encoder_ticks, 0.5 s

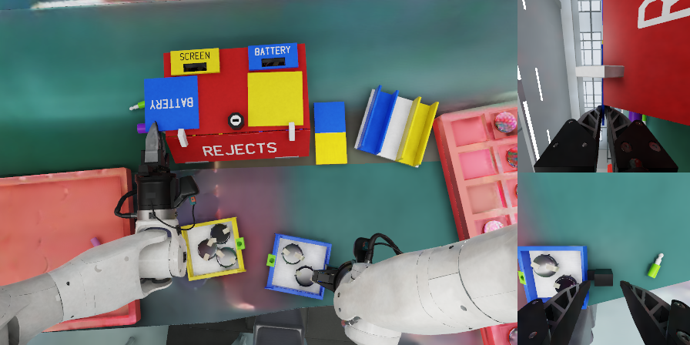R joints 27 -78 -69 -138 -171 -23 -21, 167 -130 55, 0 0 -100, -18 -98 0, 48. L joints 44 -36 20 -97 -18 42 73, 457 246 110, 100 5 0, 0 0 -100, 3. Camera 301 -1 868, 9 5 -99, 0 -100 -5
2358,1159,1258,480,98,1782,1811,48,2548,1643,2271,942,1844,2521,2883,3

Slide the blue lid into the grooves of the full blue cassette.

2318,1084,1229,522,136,1774,1876,44,2548,1643,2271,942,1844,2521,2883,0
